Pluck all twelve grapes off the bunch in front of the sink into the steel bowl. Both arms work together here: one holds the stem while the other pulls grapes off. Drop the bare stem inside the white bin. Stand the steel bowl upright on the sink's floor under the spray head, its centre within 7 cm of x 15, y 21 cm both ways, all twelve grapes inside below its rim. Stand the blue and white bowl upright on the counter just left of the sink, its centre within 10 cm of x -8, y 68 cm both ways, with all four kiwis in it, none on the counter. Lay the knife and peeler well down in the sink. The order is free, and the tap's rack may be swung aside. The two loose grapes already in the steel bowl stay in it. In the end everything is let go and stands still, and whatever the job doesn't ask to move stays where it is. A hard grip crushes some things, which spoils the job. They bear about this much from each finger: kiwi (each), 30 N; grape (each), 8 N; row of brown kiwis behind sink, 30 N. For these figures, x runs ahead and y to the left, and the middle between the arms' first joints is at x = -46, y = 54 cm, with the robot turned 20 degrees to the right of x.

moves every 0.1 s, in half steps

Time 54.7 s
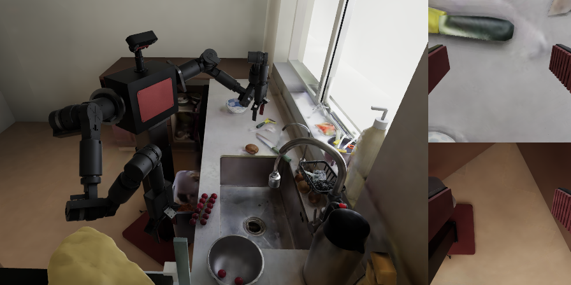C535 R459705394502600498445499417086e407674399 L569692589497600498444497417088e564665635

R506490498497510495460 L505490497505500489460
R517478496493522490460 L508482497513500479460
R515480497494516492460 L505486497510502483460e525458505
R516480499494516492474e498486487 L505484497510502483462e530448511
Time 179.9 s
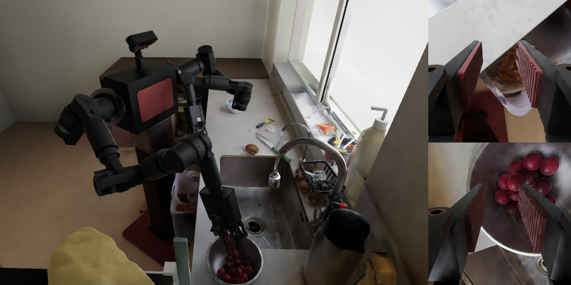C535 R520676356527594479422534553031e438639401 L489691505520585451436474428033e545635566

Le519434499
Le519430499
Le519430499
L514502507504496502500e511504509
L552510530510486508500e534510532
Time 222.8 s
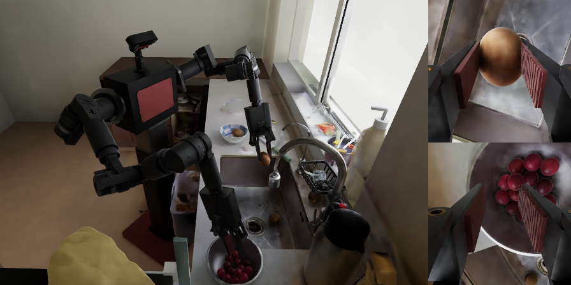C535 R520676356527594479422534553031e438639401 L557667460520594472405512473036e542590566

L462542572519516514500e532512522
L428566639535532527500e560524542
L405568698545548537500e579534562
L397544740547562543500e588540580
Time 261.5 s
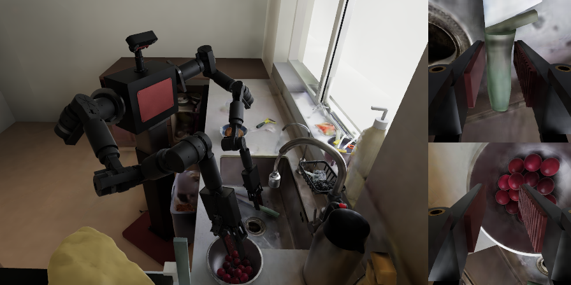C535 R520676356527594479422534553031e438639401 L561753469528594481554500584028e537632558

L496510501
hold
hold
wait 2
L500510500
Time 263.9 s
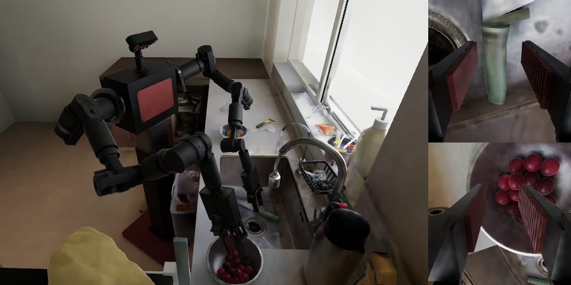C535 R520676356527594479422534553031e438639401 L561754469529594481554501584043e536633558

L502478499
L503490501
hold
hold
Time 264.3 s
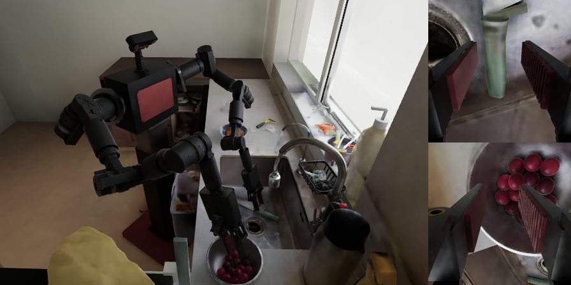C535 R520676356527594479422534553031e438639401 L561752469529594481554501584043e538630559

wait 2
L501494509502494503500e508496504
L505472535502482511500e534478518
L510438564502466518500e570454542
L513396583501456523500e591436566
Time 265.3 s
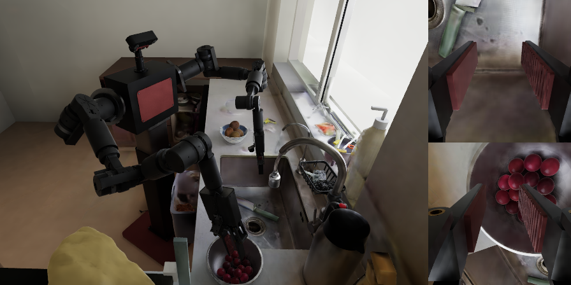C535 R520676356527594479422534553031e438639401 L563710497513599490504509599043e564611583

L521356570491474504500e549456593
L516408545493484500500e528474559
L508462519497494499500e510490525
L502492503
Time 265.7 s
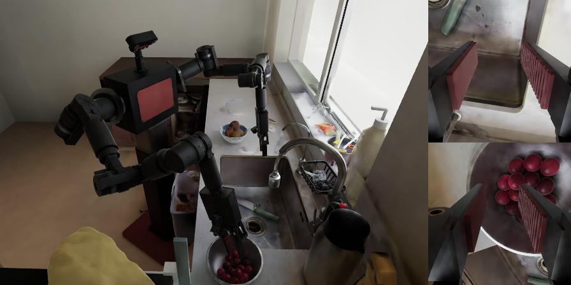C535 R520676356527594479422534553031e438639401 L566693504513598487494514599043e569606595

hold
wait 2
L501504519499496503500e507506514
L508512569504482509500e524520554
L520518636508464516500e538536602
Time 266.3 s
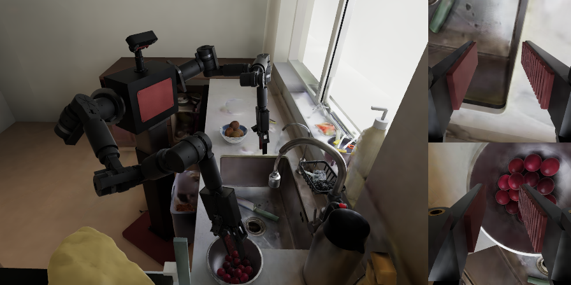C535 R520676356527594479422534553031e438639401 L567695514510599490484511598043e572608603

L530514693511450517500e541544649
L538502733513440513500e530538683
L544488753515438504500e512524698
L543474754515440494500e488504695
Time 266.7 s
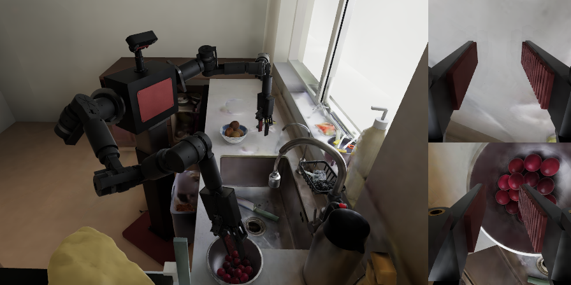C535 R520676356527594479422534553031e438639401 L574694560505600502444501583043e577614635

L534464731515446487500e472486672
L524462687513458484500e466478632
L512474617509476489500e475482580
L505490550504492495500e490490531
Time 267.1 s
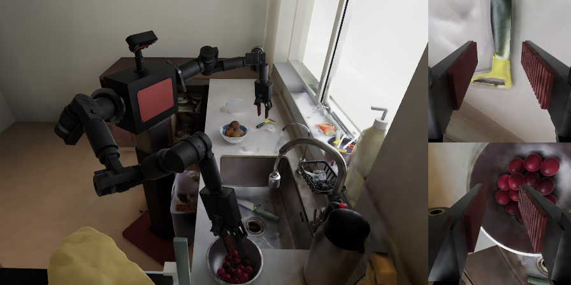C535 R520676356527594479422534553031e438639401 L578688592512599512425501567043e572612659

L502498511
hold
hold
hold
L501510502
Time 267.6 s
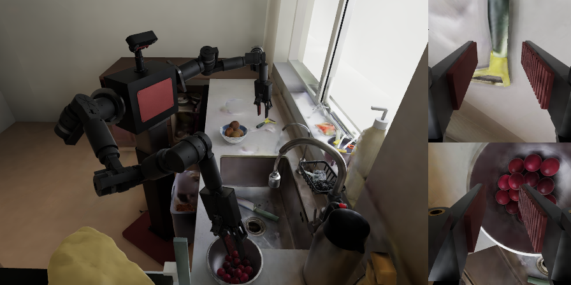C535 R520676356527594479422534553031e438639401 L578689593512599512425501566043e571612660

L504522502
L505528504
L503528505
L503526505
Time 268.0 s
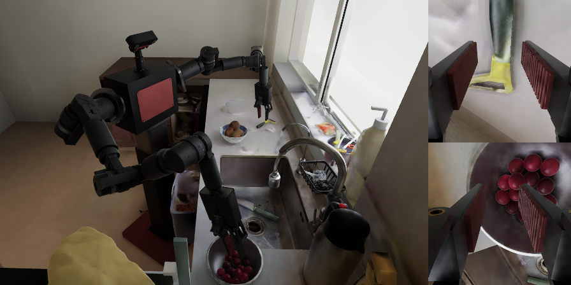C535 R520676356527594479422534553031e438639401 L579694593512599511425501566043e571612661

L503526505
L503528505e501514502
L503528505e500516500
L501518504
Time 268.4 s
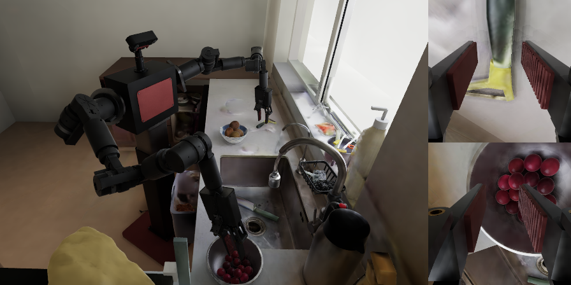C535 R520676356527594479422534553031e438639401 L580699594512599512425501566043e571614662

L502516503
L503518501
L502516503
L502516503
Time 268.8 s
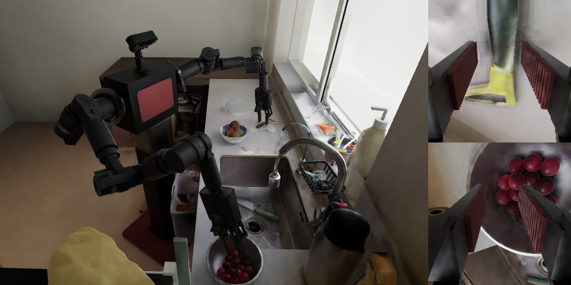C535 R520676356527594479422534553031e438639401 L580702594512599511425501566043e570614663

L502516503
L501510502
L501504502503500501494e502512496
L500502500500500500494e502512496
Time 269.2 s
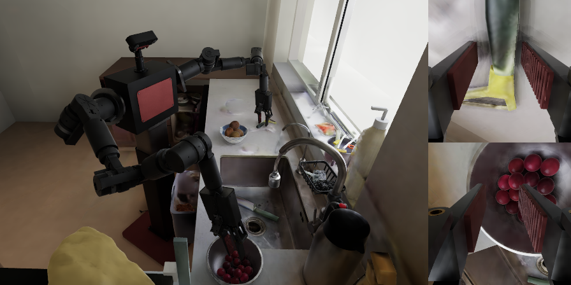C535 R520676356527594479422534553031e438639401 L581704594512599512425501566039e570615663

L497502499500500500488
L498500501500500500488
L500500500500500500488
L500500500500500500488
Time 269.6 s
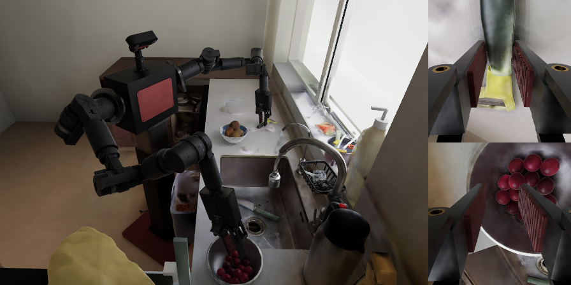C535 R520676356527594479422534553031e438639401 L581704595512599512425501566025e570616663

L500500500500500500488
L500500500500500500494
L500500500500500500494
L500488500500500500494
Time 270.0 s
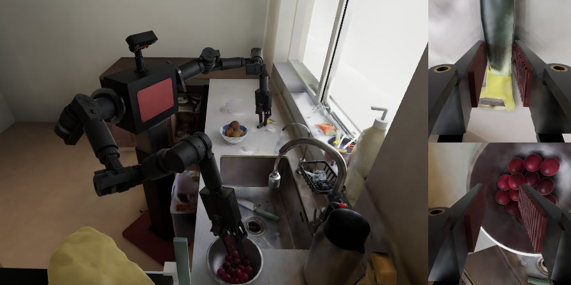C535 R520676356527594479422534553031e438639401 L581703595512598513425501566024e570616663

L500476500500500500504
L500480500
L502480499
L502474499
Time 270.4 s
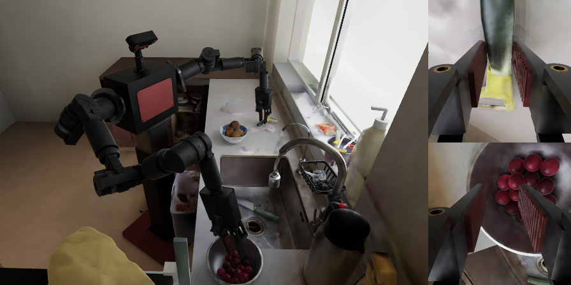C535 R520676356527594479422534553031e438639401 L580699595512598513425500566024e571615663

L502478499
L500490500
hold
hold
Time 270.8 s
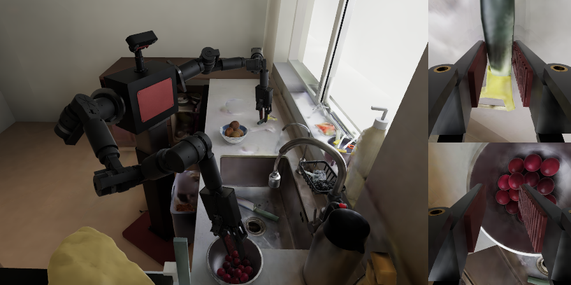C535 R520676356527594479422534553031e438639401 L581697595512598512425501566024e571615662

hold
L501500487e505504489
L501500456497506502500e512512468
L502498411491516504500e522520439
L500490369488522503500e527520409
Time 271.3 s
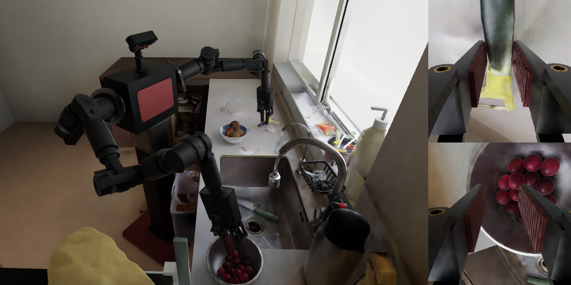C535 R520676356527594479422534553031e438639401 L581697583511599508430502571024e573617653

L495476336488528503500e529512379
L488460315487534499500e522496354
L482442304488536493500e511476342
L476424306489536488500e496456338
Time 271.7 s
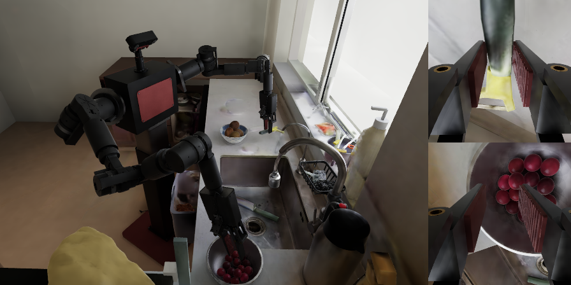C535 R520676356527594479422534553031e438639401 L579688547513599498449509585024e577615626

L471410316492534484500e480440347
L468404340494532480500e468432364
L470408368494526480500e462432391
L475422403496520483500e465442420
